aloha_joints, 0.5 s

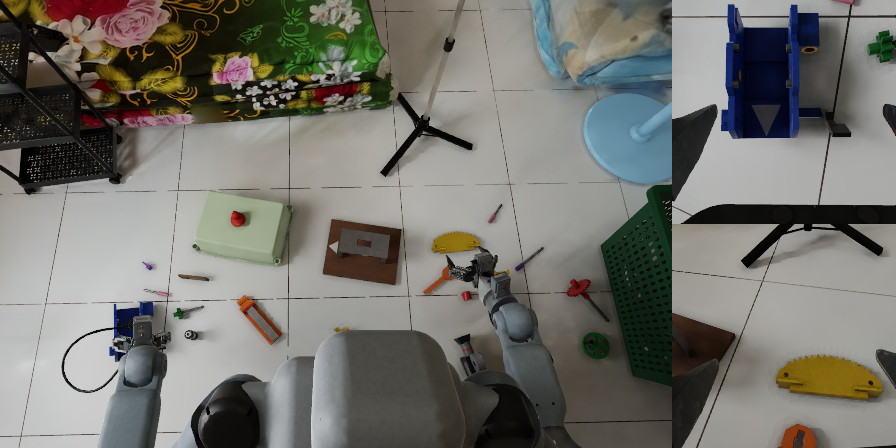R joints -95 54 38 106 27 -18 -13, 415 -332 215, 78 21 -59, 27 -96 1, 101. L joints 127 -49 -62 -111 -45 40 -15, 175 606 193, 32 41 -85, 16 -91 -38, 101. Camera 59 51 1515, 32 0 -95, 0 -100 0
[2.225, -0.850, -1.087, -1.940, -0.782, 0.703, -0.265, 1.00, -1.665, 0.938, 0.662, 1.851, 0.475, -0.319, -0.225, 1.00]

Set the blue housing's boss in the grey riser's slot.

[2.251, -0.750, -1.052, -1.830, -0.864, 0.631, -0.311, 1.00, -1.665, 0.938, 0.662, 1.851, 0.475, -0.319, -0.225, 1.00]
